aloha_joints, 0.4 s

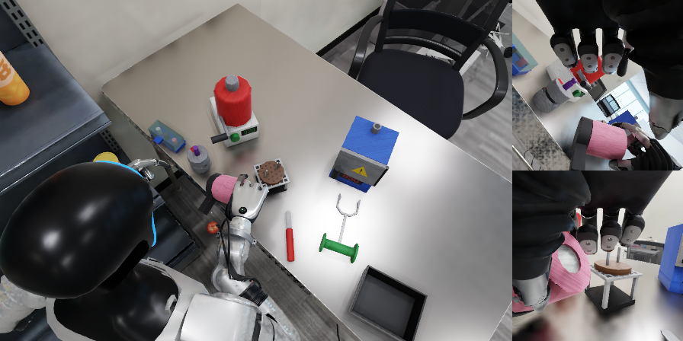R joints -15 -24 50 -31 -92 52 26, 272 -73 74, 37 37 -85, -93 10 -36, 64, tips 3 -64 140, 1 -151 136, 15 -88 86, 26 -92 78, 38 -100 70. L joints 17 36 15 -40 -5 -6 -16, 217 93 148, 1 -97 -22, 99 -2 13, 67, tips -3 62 132, -3 153 130, 11 95 81, 26 99 78, 41 102 69. Camera 1 -184 781, 43 13 -89, 28 -96 0
[0.296, 0.635, 0.255, -0.702, -0.092, -0.102, -0.273, 0.74, -0.003, 0.062, 0.132, -0.003, 0.153, 0.130, 0.011, 0.095, 0.081, 0.026, 0.099, 0.078, 0.041, 0.102, 0.069, -0.265, -0.427, 0.876, -0.540, -1.601, 0.909, 0.455, 0.72, 0.003, -0.064, 0.140, 0.001, -0.151, 0.136, 0.015, -0.088, 0.086, 0.026, -0.092, 0.078, 0.038, -0.100, 0.070]

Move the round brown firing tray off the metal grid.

[-0.129, 0.775, -0.063, -0.678, 0.166, 0.140, -0.315, 0.61, -0.001, 0.068, 0.132, 0.000, 0.146, 0.132, 0.011, 0.095, 0.081, 0.026, 0.099, 0.078, 0.041, 0.102, 0.069, -0.363, -0.633, 0.857, -0.745, -1.875, 0.736, 0.941, 0.49, 0.003, -0.064, 0.140, 0.001, -0.151, 0.136, 0.015, -0.088, 0.086, 0.026, -0.092, 0.078, 0.038, -0.100, 0.070]
